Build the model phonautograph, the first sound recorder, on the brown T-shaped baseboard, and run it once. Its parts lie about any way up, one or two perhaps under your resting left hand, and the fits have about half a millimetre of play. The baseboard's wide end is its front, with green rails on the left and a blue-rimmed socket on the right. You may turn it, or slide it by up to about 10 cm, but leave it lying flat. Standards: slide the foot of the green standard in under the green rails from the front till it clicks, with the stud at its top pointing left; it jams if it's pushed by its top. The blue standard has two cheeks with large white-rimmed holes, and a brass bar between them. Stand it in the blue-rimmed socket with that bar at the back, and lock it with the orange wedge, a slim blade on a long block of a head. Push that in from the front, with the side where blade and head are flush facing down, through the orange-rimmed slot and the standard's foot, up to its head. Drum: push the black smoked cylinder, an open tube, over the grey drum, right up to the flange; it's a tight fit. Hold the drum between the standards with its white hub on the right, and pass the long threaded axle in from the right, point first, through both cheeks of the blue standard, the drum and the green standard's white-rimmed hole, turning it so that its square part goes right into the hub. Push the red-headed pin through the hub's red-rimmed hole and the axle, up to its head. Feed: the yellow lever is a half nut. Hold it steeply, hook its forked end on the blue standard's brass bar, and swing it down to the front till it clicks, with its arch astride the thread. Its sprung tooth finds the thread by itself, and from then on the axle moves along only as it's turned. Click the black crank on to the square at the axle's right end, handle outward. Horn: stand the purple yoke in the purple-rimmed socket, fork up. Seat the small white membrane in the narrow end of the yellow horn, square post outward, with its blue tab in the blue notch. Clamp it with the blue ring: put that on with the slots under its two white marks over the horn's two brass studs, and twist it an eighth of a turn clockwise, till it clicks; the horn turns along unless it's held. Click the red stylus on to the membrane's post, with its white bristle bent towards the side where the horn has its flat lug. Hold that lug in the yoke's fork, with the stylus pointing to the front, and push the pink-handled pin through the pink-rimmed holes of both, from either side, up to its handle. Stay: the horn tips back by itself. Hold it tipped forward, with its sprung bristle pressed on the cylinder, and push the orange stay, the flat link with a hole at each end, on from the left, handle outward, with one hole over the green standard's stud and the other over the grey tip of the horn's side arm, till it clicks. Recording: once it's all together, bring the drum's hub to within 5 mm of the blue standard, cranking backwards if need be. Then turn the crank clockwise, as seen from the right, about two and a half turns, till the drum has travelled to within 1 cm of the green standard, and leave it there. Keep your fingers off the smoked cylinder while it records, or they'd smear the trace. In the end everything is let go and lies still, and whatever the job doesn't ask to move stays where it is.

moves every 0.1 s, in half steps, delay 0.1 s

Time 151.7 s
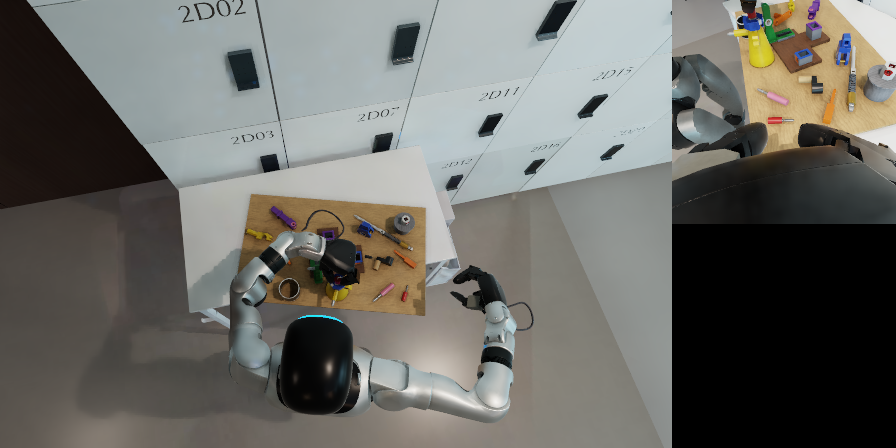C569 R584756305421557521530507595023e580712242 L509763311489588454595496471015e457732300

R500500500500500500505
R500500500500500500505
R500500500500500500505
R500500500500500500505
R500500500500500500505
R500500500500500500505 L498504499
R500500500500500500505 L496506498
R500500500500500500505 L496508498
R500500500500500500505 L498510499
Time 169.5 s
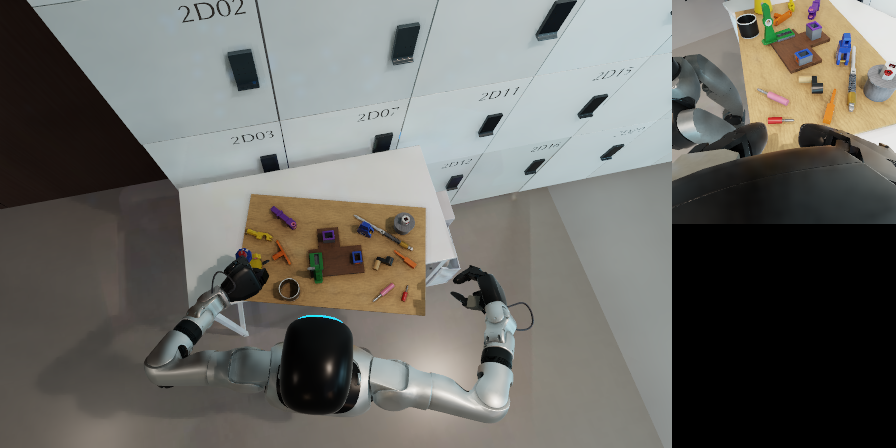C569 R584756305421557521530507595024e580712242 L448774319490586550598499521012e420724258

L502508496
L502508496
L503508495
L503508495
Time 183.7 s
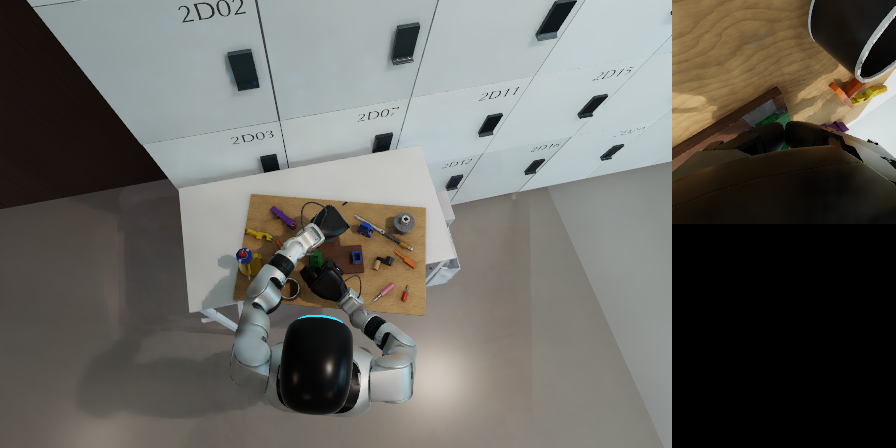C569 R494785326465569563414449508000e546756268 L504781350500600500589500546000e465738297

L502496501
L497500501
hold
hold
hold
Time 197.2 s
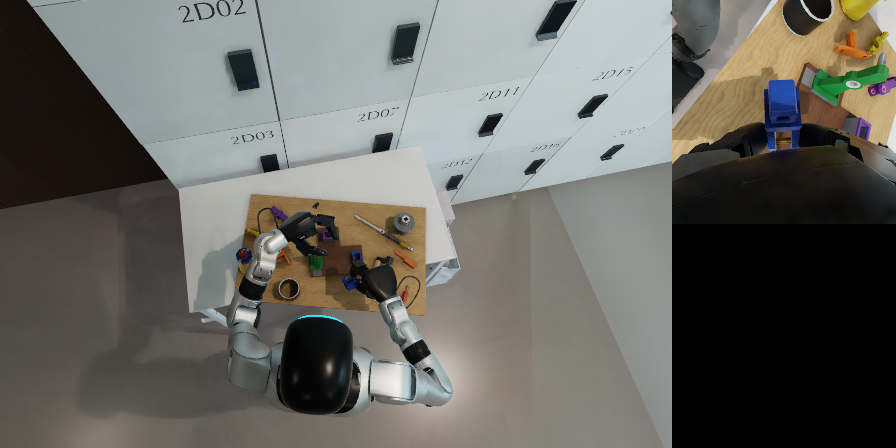C569 R522774314439577519459449576023e564750247 L504739327582534453556474579034e451748286

R476466472500508545490 L500500500500500500505
R477462480501510547490 L500500500500500500505
R485460490500514545490 L500500500500500500505
R489460495499516544490 L500500500500500500505
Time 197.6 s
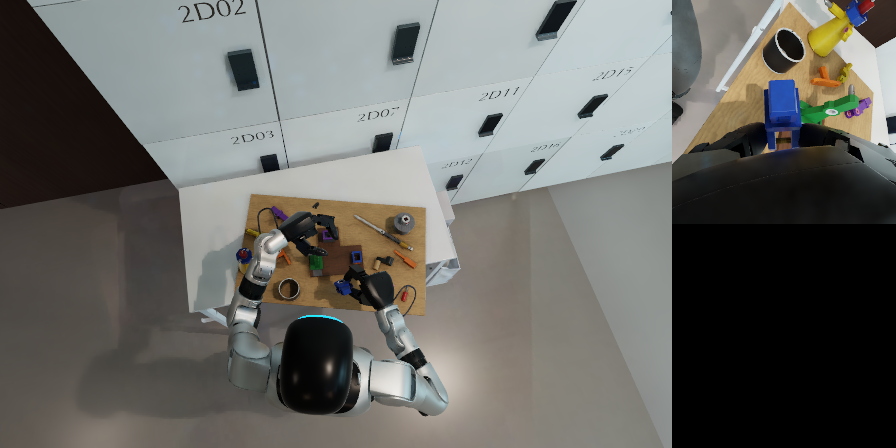C569 R516769310423560521475442577023e562752242 L504739327582534453556474579034e451748286

R495460502499518544490 L500500500500500500505
R499462506497520543490 L500500500500500500505
R502464510498522541490 L500500500500500500505
R505464513496522540490 L500500500500500500505
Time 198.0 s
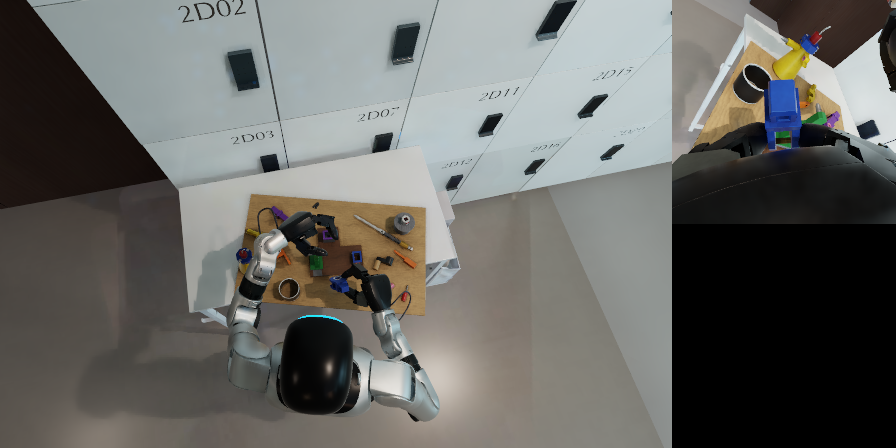C569 R514762310412539528498439579023e557754239 L504739327582534453556474579034e451748286

R508466515495522542490 L500500500500500500505
R510468516493522541490 L500500500500500500505
R512470517493522541490 L500500500500500500505
R511470519493520541490 L500500500500500500505
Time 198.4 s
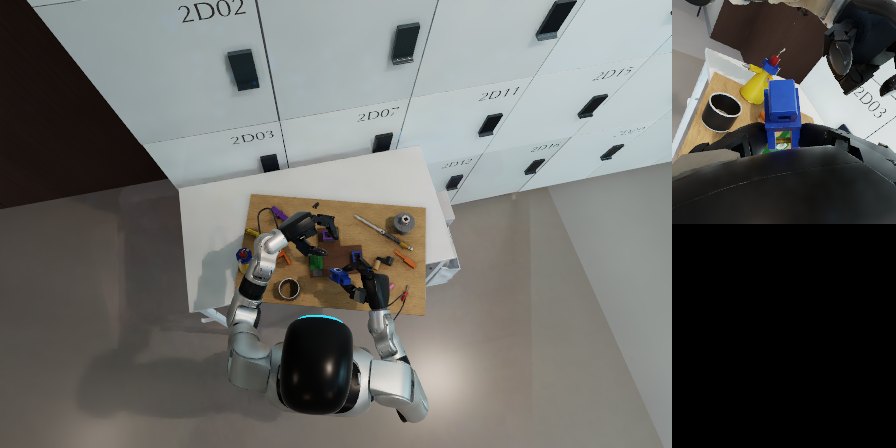C569 R513756313409518537522444580023e552757238 L504739327582534453556474579034e451748286

R511470519492518543490 L500500500500500500505
R511470519492516543490 L500500500500500500505
R508480511495512529490 L500500500500500500505
R508482511494510526490 L500500500500500500505
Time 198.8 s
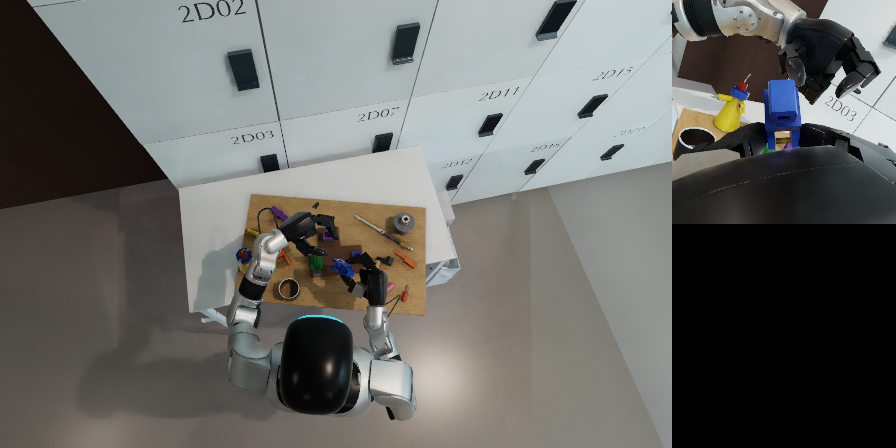C569 R514751317411497545542455579023e546759239 L504739327582534453556474579034e451748286

R506482510494508526490 L500500500500500500505
R505480512495508529490 L500500500500500500505
R506490505497506519490 L500500500500500500505
R505490504497506516490 L500500500500500500505
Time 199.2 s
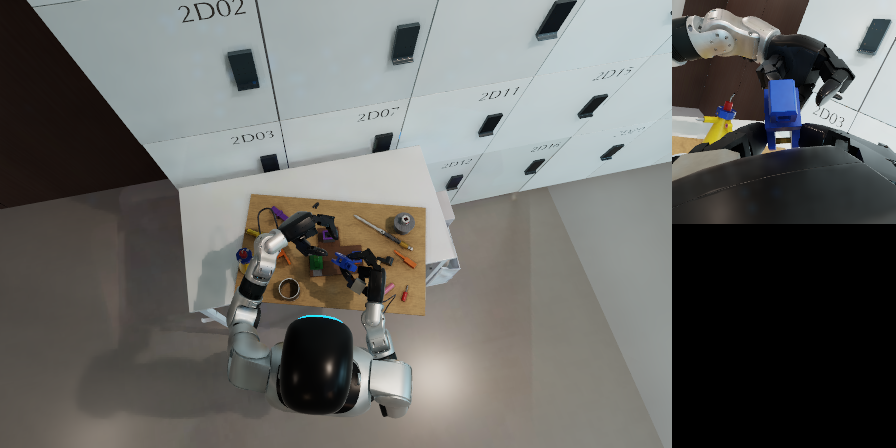C569 R514748319414486549550463578023e542760241 L504739327582534453556474579034e451748286

R505490504497506516490 L500500500500500500505
R504486506497506521490 L500500500500500500505
R505486507497504521490 L500500500500500500505
R505488504497504519490 L500500500500500500505
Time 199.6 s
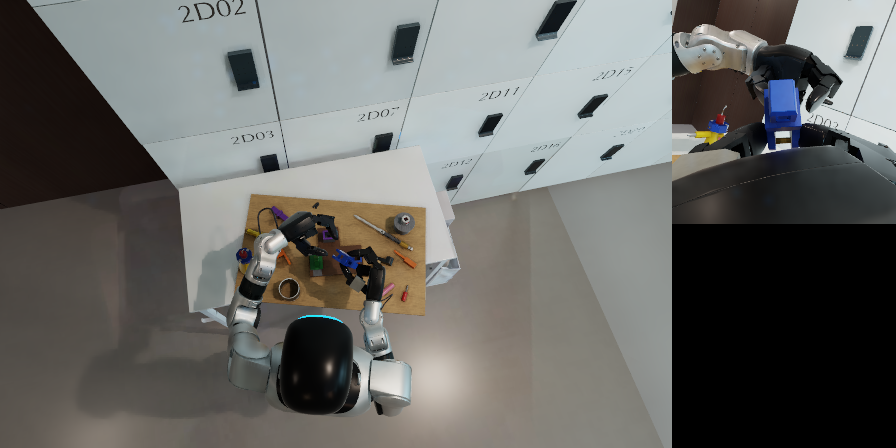C569 R514745320417479551555470578023e540760241 L504739327582534453556474579034e451748286

R504494502497504510490 L500500500500500500505
R503500499499502506490 L500500500500500500505
R504500497 L500500500500500500505
R504500497 L500500500500500500505
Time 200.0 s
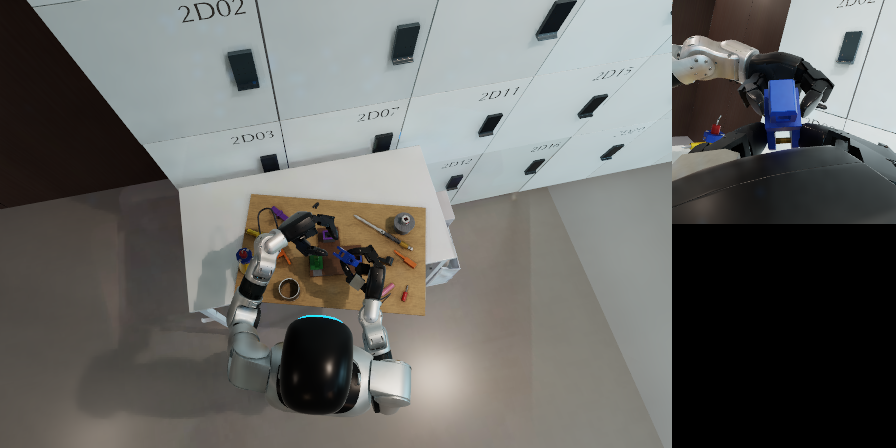C569 R514744321418475552558473577023e538760242 L504739327582534453556474579034e451748286

R504502497 L500500500500500500505
L500500500500500500505
L500500500500500500505
L500500500500500500505
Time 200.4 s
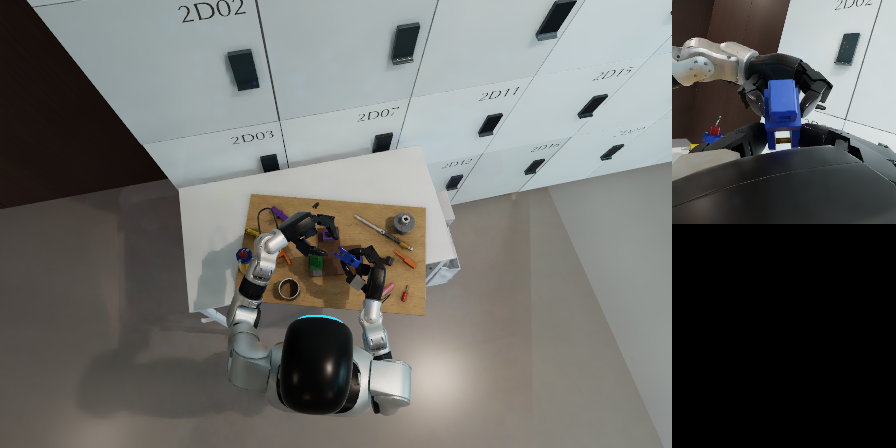C569 R515744321419474552558474577023e538760242 L504739327582534453556474579034e451748286

L500500500500500500505
L510504494503498499505
L517506488504498497505
L520508487504496495505
L512508495503496499505
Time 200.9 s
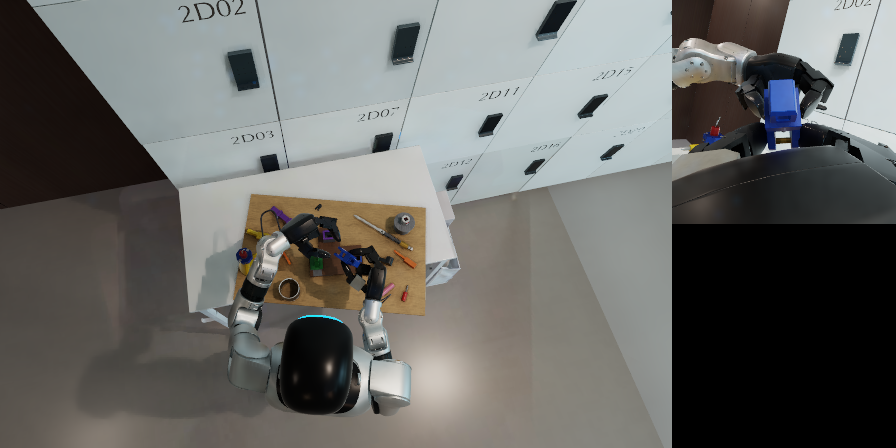C569 R515744321419473553558474577023e538760242 L506739326582533453555472579034e452749285

L512506495504498500505
L512508495504498500505
L513508491504498497505
L513508491504498497505
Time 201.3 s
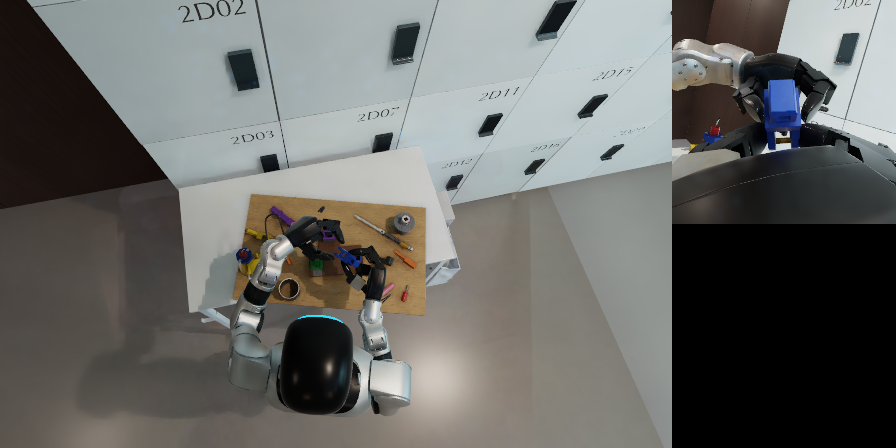C569 R515744321419473553559474577023e538760241 L508740325583532455554470579034e453750284

L513506491505498498505
L510506494504498500505
L504504495502498501505
L501504498501498503505
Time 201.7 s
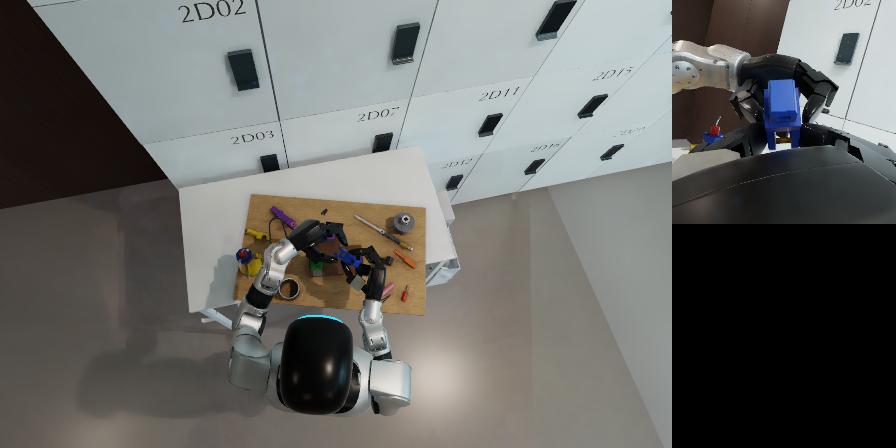C569 R515745321419473553559474577023e538760241 L510741324584532456553468579034e454752282

L500504500499500502505
L500504500499500502505
L500504500500500500505
L500504500500500500505
L500502500500500500505
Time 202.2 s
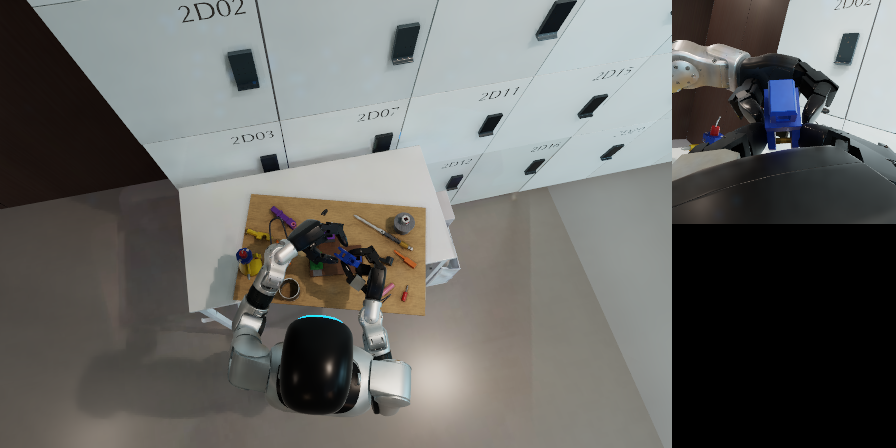C569 R515745321419473553559474577023e538760241 L510741323584532457553468579034e454752282

L500502500500500500505
L500500500500500500505
L500500500500500500465
L500500500500500500465
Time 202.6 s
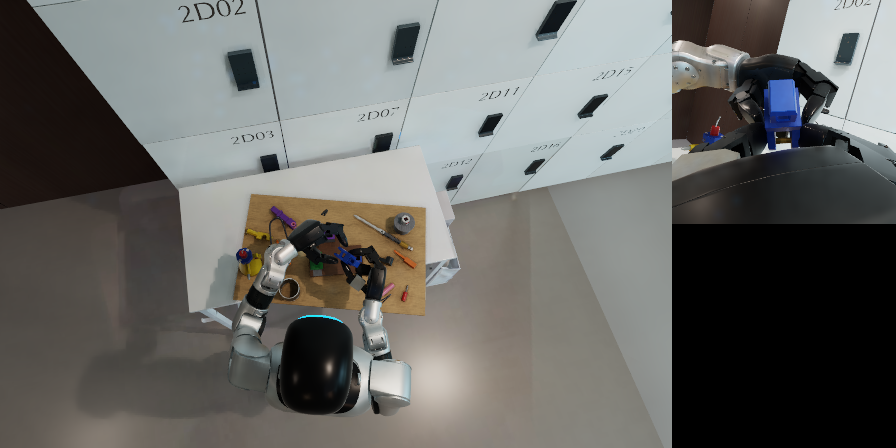C569 R515745321419473553559474577023e538760241 L510741323584532457553468579030e454752282

L500500500500500500476
L499500502500498500481
L499500502500498500481
L499500502500498500481
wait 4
R500498500500500500517
R500498500500500500517
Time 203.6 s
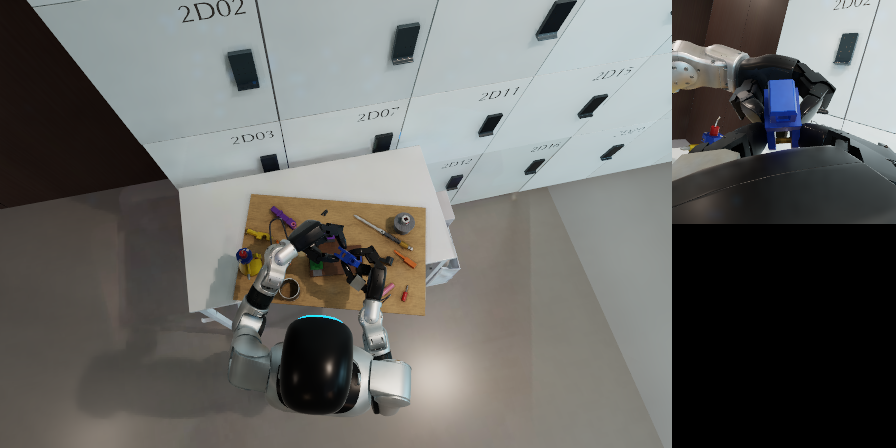C569 R515745321419473553559474577023e538760241 L510741323584532457553468579023e454752282

R500498500500500500514
R500500500500500500509
R500500500500500500508
R500500500500500500507
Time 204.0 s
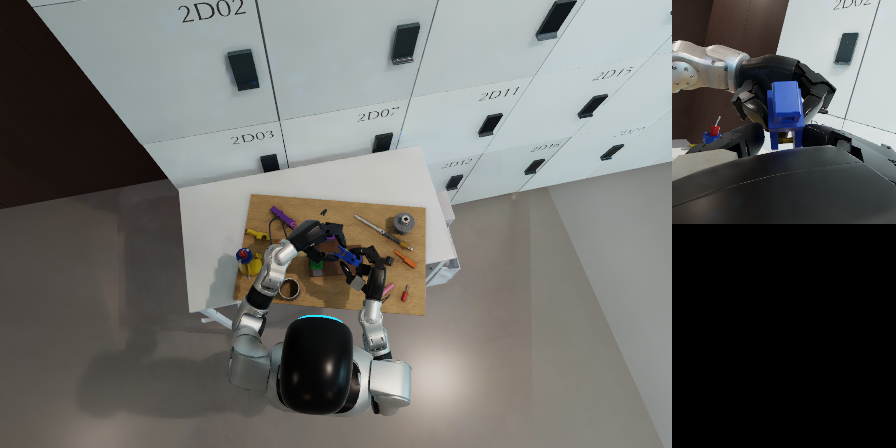C569 R515744321419473553559474577029e538760241 L510741324585532458552468580023e454752282

R500500500500500500506
R500500500500500500505
R500500500500500500505
R500500500500500500505
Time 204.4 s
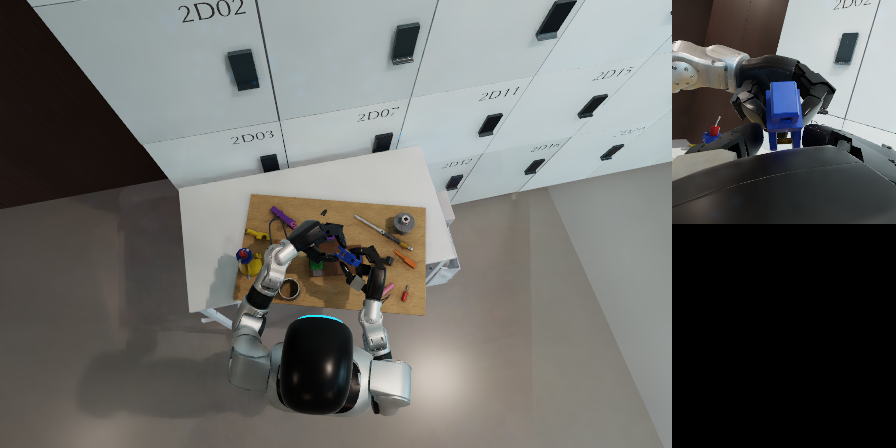C569 R515744321419473553559474577030e538760241 L510741324584532457552469579023e454752282

R500500500500500500505
R500500500500500500505
R518506491500500500505
R534510481500500500505
R547510476497500496505 L507478508513500511490
R549506477496498494505 L514454516526498519490
R562506482489496486505 L520462523533498527490
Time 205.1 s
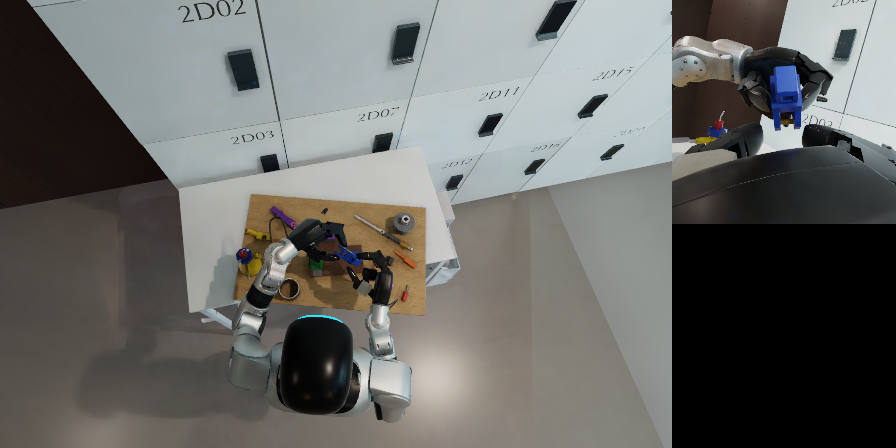C569 R520747318419475553558475577030e541759238 L511739324583536458553466577023e454751284

R575510483481494480505 L520486523532496529490
R583510485477494478505 L518508522530494530490
R588510485476496477505 L515512523531494528490
R570508490479498483505 L511512519523496522490
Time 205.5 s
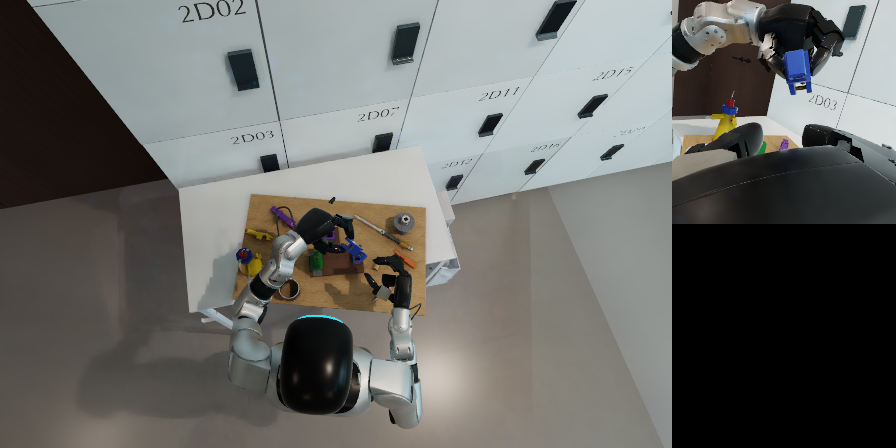C569 R532749315414491550551477583030e550756235 L514735328576557469559460570023e455745290

R572508489480498481505 L509514518523496522490
R578508487478496481505 L510518520524496523490
R571508488483498480505 L506516519522496519490
R577508489480498481505 L506518519523496520490
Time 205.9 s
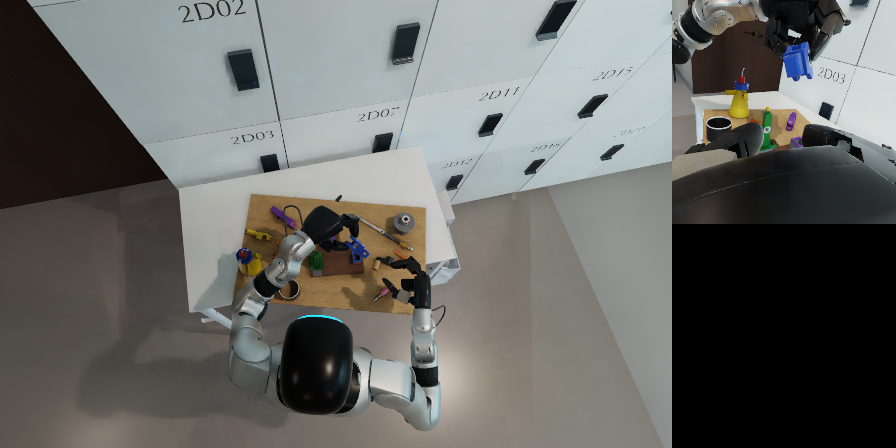C569 R542750312412507546545482588030e559751234 L517737330568570478564459565023e455743292

R582510487477498478505 L508520520526496524490
R576508490481500480505 L506516519523496520490
R579506489483500480505 L505518518523496522490
R586506489479498479505 L504520520526496524490
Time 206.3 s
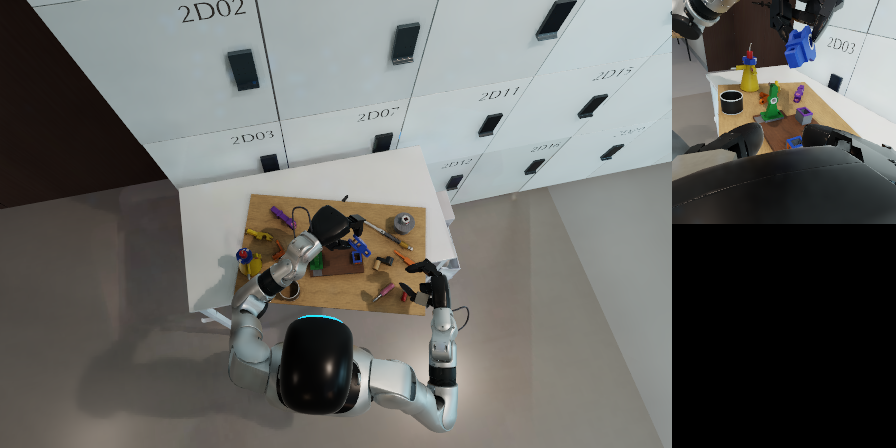C569 R553752310411522540539489591030e566746234 L518741332559580487569459560023e456742294

R576502490484500479505 L505516518523498520490
R579502489484500479505 L503520517524498523490
R586504489483498476505 L502522519526498524490
R580500490485500477505 L501518516523498520490
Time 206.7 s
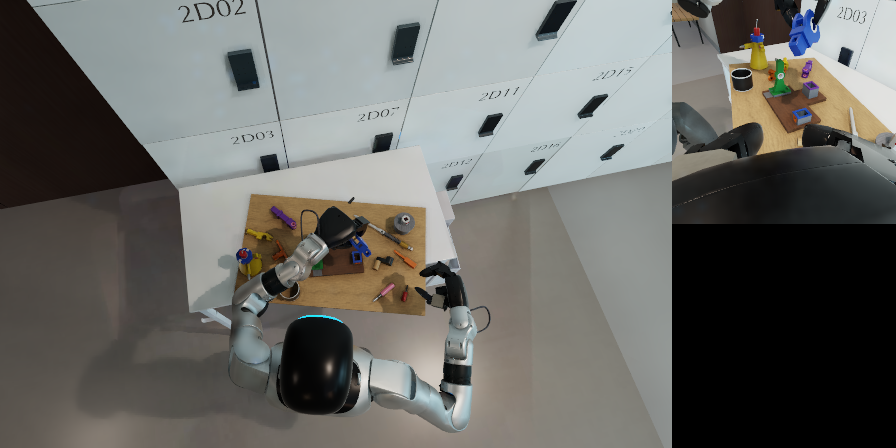C569 R563755308412536533534497594030e571740234 L519744333548588498574461554023e457740295

R582500491485500477505 L503520517527498522490
R588500489484498474505 L503522517530500526490
R591498491483498472505 L505526518536502531490
R580498490485498477505 L506528516535504533490
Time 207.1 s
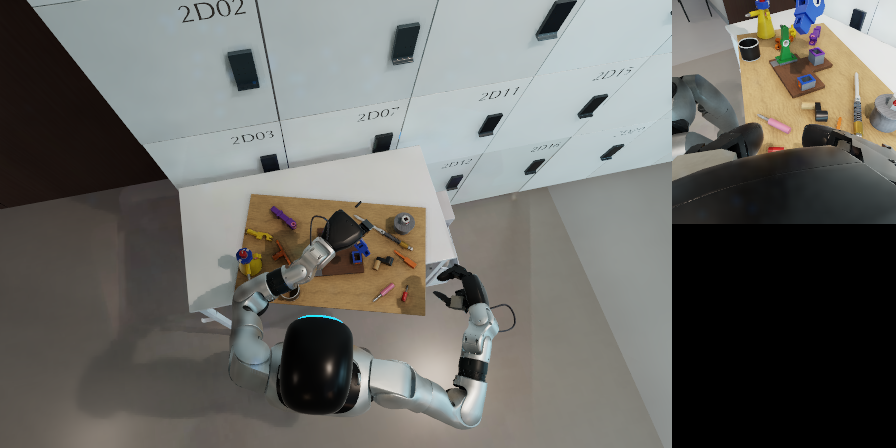C569 R575757306416549524530504595030e575734237 L520749335535593511581464547023e457740295

R554496495492502485505 L505528513536504531490
R532492498498504490505 L505526513536506531490
R520488501502504492505 L506526510537508529490
R519486503504504493505 L506526510537508529490
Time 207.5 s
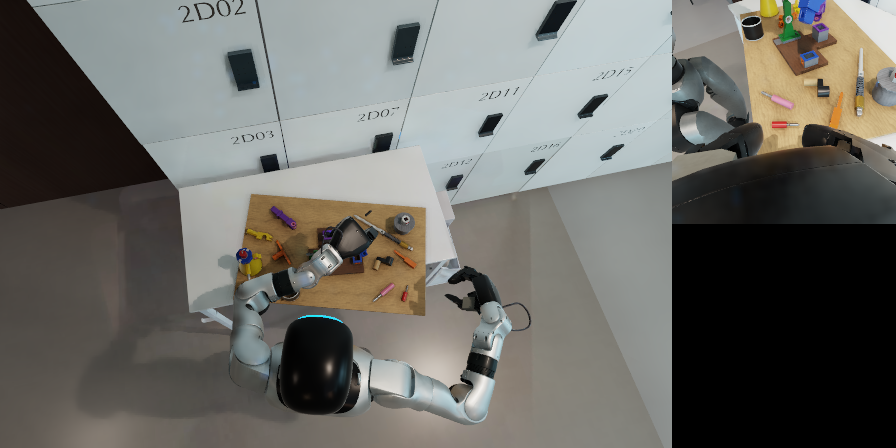C569 R581758304419556519528508595030e577731239 L521755336517594528589473537023e459739296

R519486503503504495505 L506526505537510529490
R517486502503504495505 L507524504537510529490
R514488503504504495505 L508524502538512527490
R510492503502502496505 L511524501538514527490
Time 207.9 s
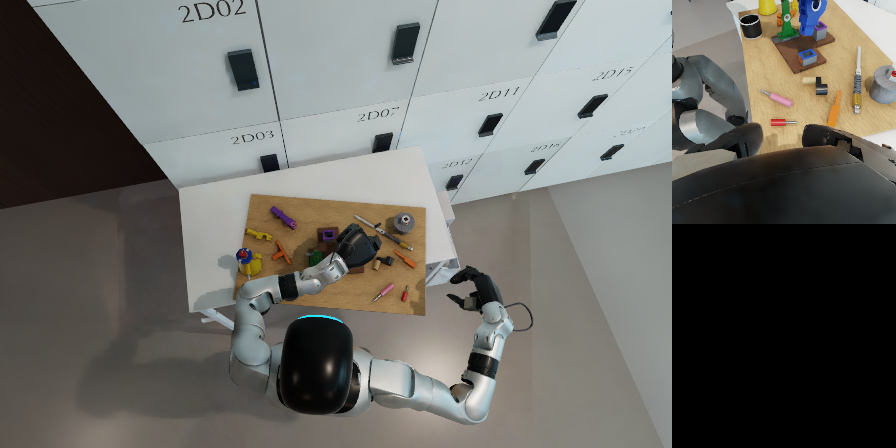C569 R582757304420557520529508595030e577731239 L523761335504589545595483525023e461739296

R506496501501500498505 L510522498537514525490
R504498502500500500505 L508520497532512520490
R500498500500500500505 L505514498529510514490
R500500500500500500505 L503506504519504507490
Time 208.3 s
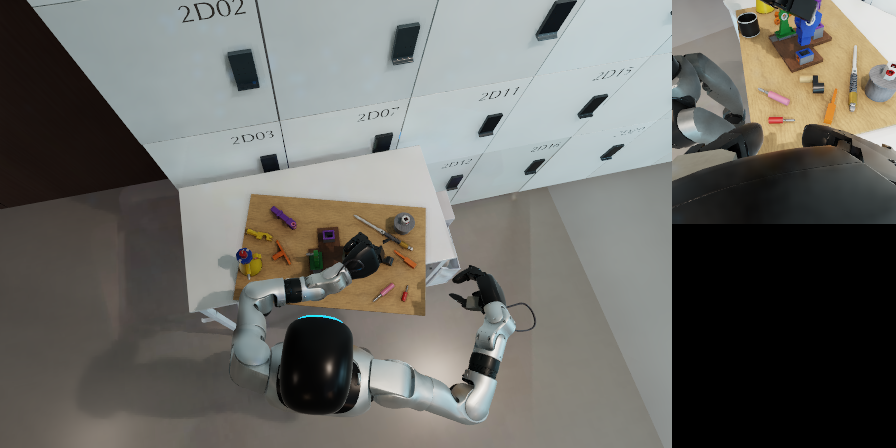C569 R584756305421557521530507595030e577731239 L524765334496579561599494513023e462740296

R500500500500500500505 L500506504513502504490
R500500500500500500505 L500508504510502503490
R500500500500500500505 L498510504512502503490
R500500500500500500505 L499510502512502503490
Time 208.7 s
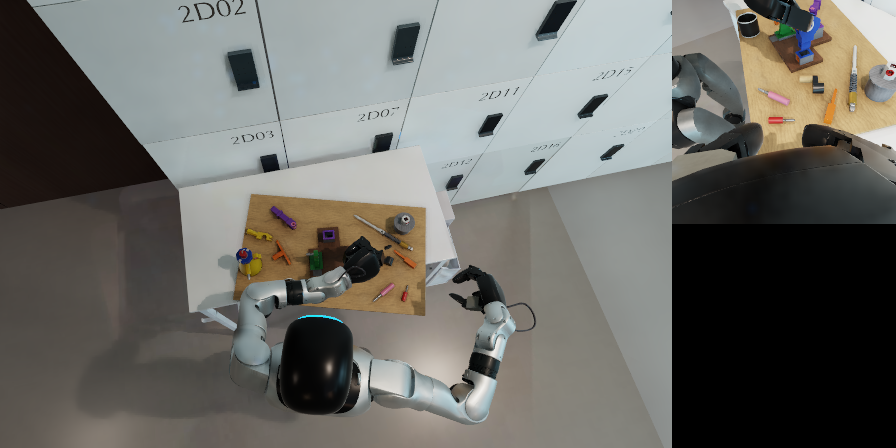C569 R584756304421558521530507595030e577731239 L525768333495575566600498510023e463741295

R500500500500500500505 L499510502512502503490
R500500500500500500505 L498504504508502502490
R500500500500500500505 L499500506507500499490
R500500500500500500505 L499496506
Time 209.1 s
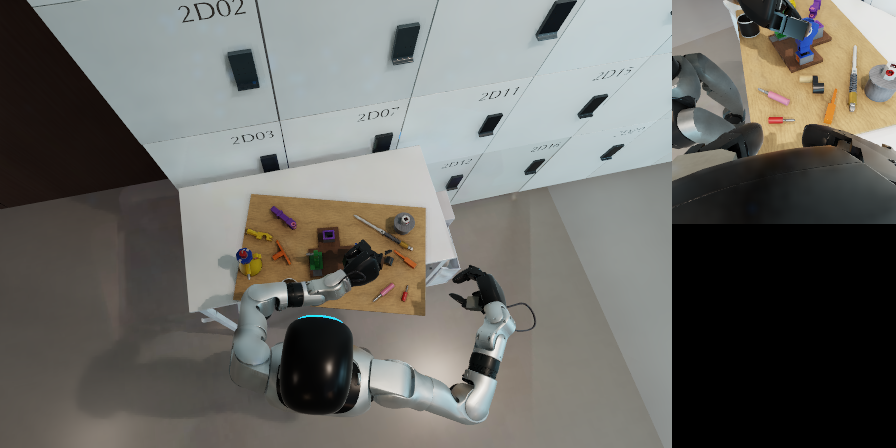C569 R584756304421558521530507595030e577731239 L525770333495572569600500507023e463742294

R500500500500500500505 L498496508
R500500500500500500505 L499496506
R500500500500500500505 L497496505
R500500500500500500505 L498496504e502494505
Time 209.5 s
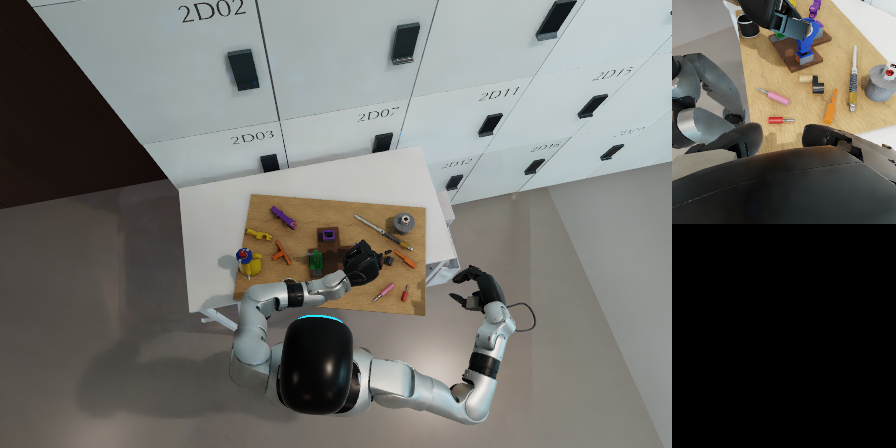C569 R584756304421558521530507595030e577731239 L525770333495571570600500507023e463742294

R500500500500500500505 L498496504e502492505
R500500500500500500505
R500500500500500500505
R500500500500500500505
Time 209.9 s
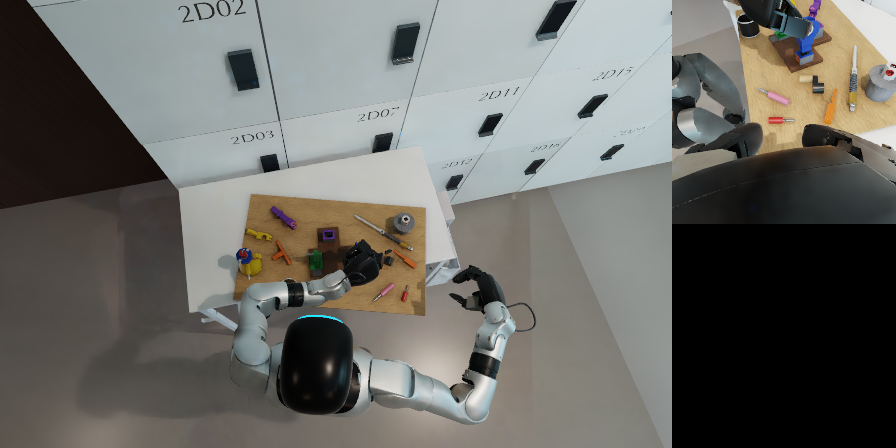C569 R584756304421558521530507595030e577731239 L525769333496570571600499507023e463742295

R500500500500500500505
R500500500500500500505
R500500500500500500505
R500500500500500500505
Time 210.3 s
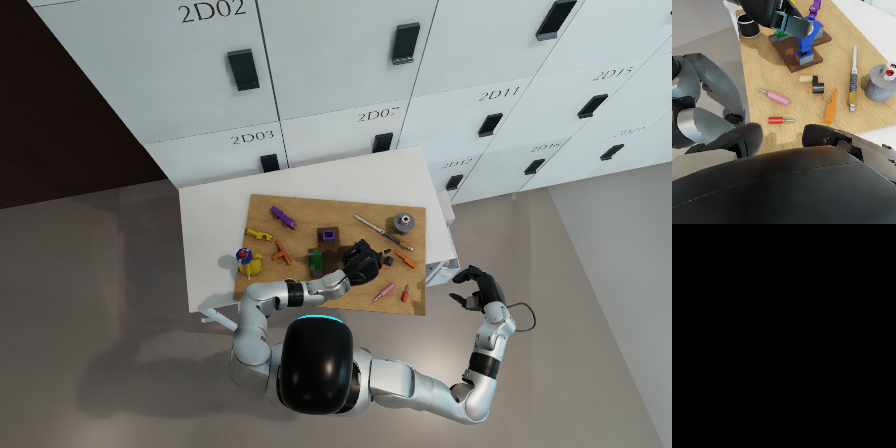C569 R584756304421558521530507595030e577731239 L525769333495571571600499508023e463741295

R500500500500500500505
R500500500500500500505 L496502503496500503490
R500500500500500500505 L494504504494502504490
R499500502500500500505 L496510503495502502490
R500500500500500500505 L501512498
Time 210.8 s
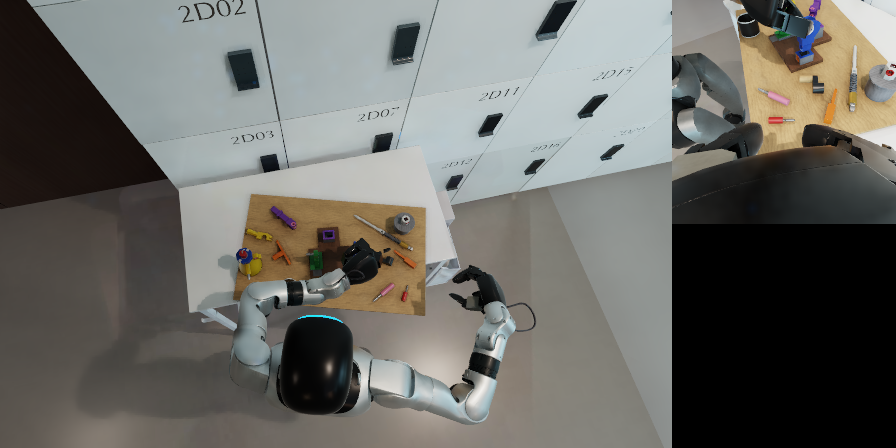C569 R584756305421558521530507595030e577731239 L524770334494572570600501508023e463741295

R500500500500500500505 L503508499
R500500500500500500505 L501504498
R500500500500500500505 L501502498
R500500500500500500505
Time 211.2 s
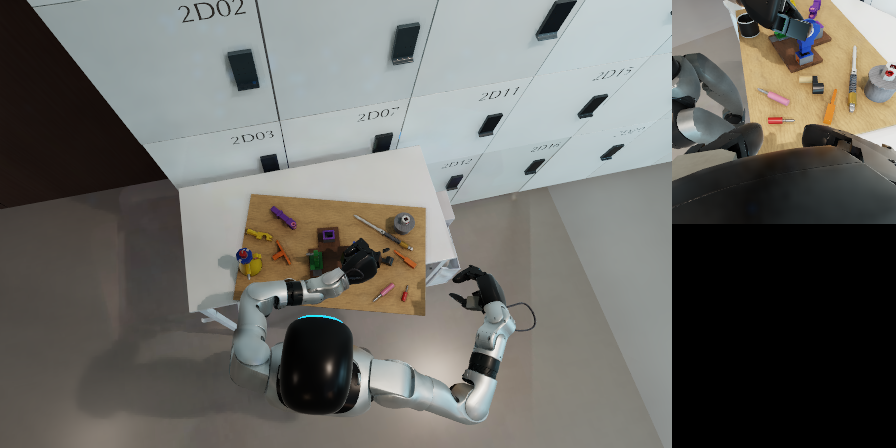C569 R583756305421557521530506595030e577731239 L523771334494572569600501508023e463741295

R498500499500500500505
R498500499500500500505 L503504499
R500500500500500500505 L503504499
R500500500500500500505 L502504501
R500500500500500500505 L500504500
R500500500500500500505 L500504500
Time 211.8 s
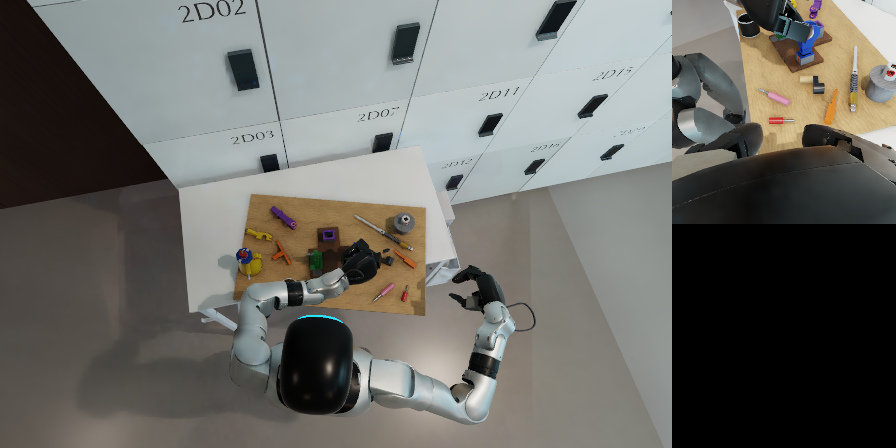C569 R583756304421558521530507595030e577731239 L524772334495572569600500507023e463742295

R500500500500500500505 L501504498
R500500500500500500505 L503506499
R500500500500500500505 L503506499
R500500500500500500505 L501510498
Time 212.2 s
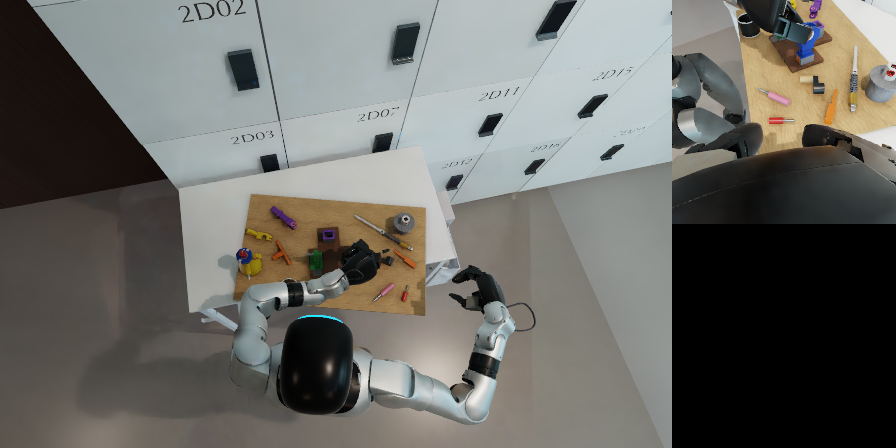C569 R583756304421558521530507595030e577731239 L524773334495573569600500508023e463742294

R500500500500500500505 L501514498
R500500500500500500505 L500500500
R500500500500500500505 L500500500500500500490
R500500500500500500505
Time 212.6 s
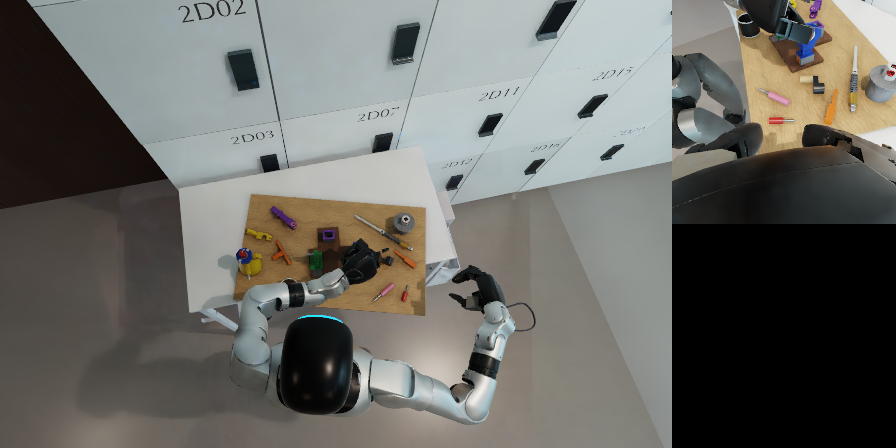C569 R583756304421558521530507595030e577731239 L524773335495572570600499508023e464743294

R500500500500500500505
R500500500500500500505
R500500500500500500505
R500500500500500500505 L502502496499500502490
R500500500500500500505 L503502495
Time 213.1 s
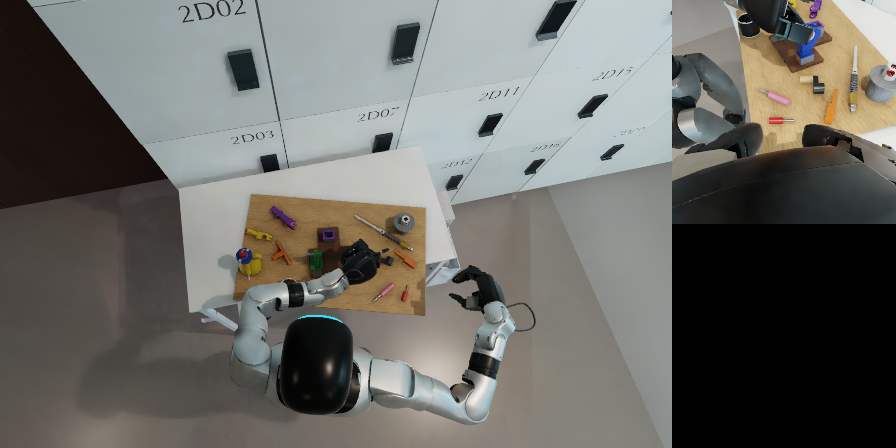C569 R583756304421558521530507595030e577731239 L524773334495572569600499508023e464743294

R500500500500500500505 L501502494498502504490
R500500500500500500505 L501508494
R500500500500500500505 L503514495
R500500500500500500505 L502512496
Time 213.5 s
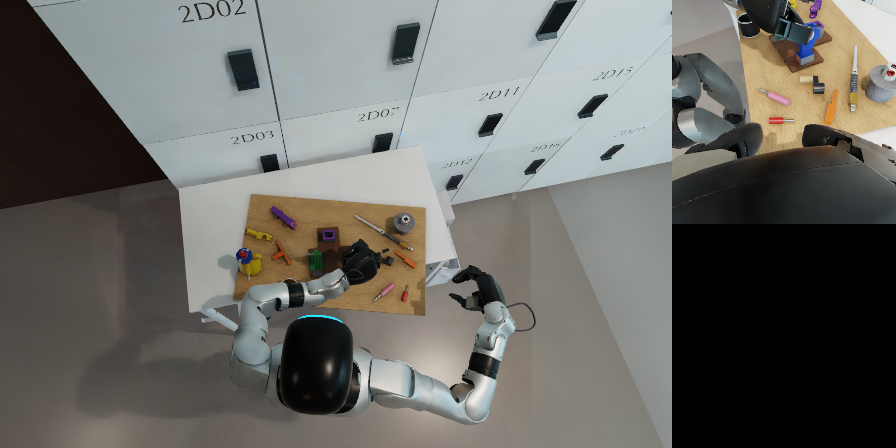C569 R583756304421558521530507595030e577731239 L524773334494572569600499509023e464743294

R500500500500500500505 L502516496
R500500500500500500505 L500500500500500500490
R500500500500500500505 L500500500
R500500500500500500505
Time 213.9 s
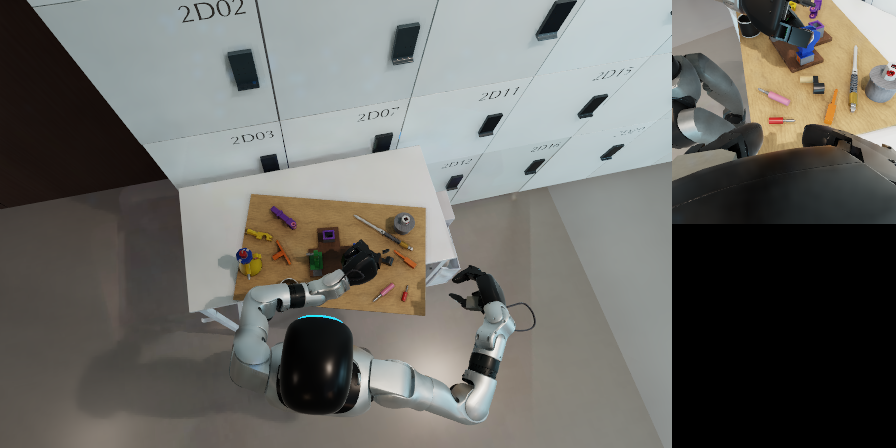C569 R583756304421558521530507595030e577731239 L524774334494572569600500509023e464743294

R500500500500500500505
R500500500500500500505 L500504500
R500500500500500500505 L500510500
R500500500500500500505 L501512498
R500500500500500500505 L500500500
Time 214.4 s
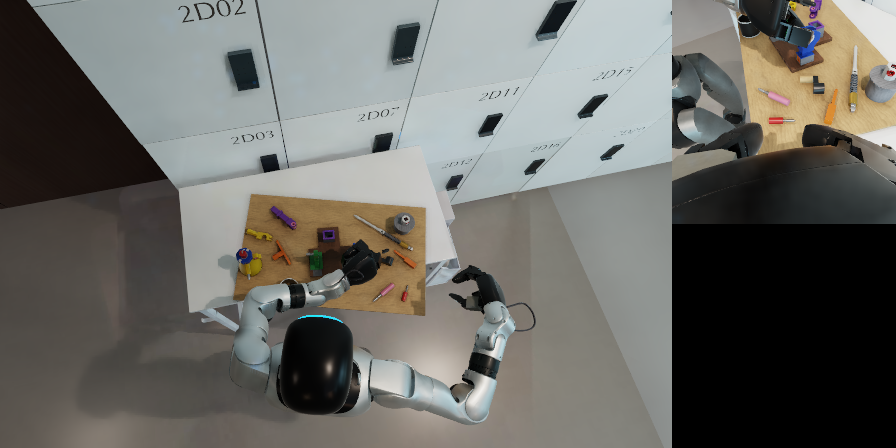C569 R583756304421558521530507595030e577731239 L524774335494572569600499509023e464743293

R500500500500500500505 L500500500500500500490
R500500500500500500505
R500500500500500500505
R500500500500500500505
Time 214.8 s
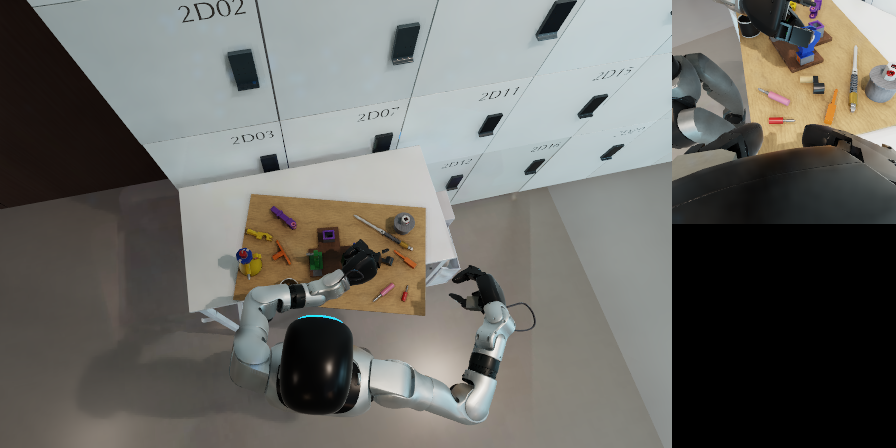C569 R583756304421558521530507595030e577731239 L524774335494572569600499509023e465743293

R500500500500500500505 L500500500500500500514
R500500500500500500505
R500500500500500500505
R500500500500500500505 L500500500500500500496
R500500500500500500505 L500500500500500500495
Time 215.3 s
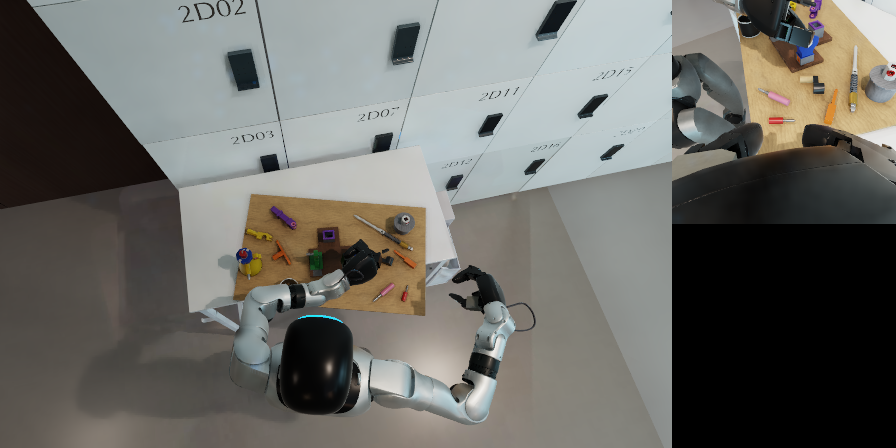C569 R583756304421558521530507595030e577731239 L524774335494572569600499509025e465744293

R500500500500500500505
R500500500500500500505
R500500500500500500505
R500500500500500500505
R500500500500500500505
R500500500500500500505
R500500500500500500505 L500504500
R500500500500500500505 L500508500
R500500500500500500505 L500510500
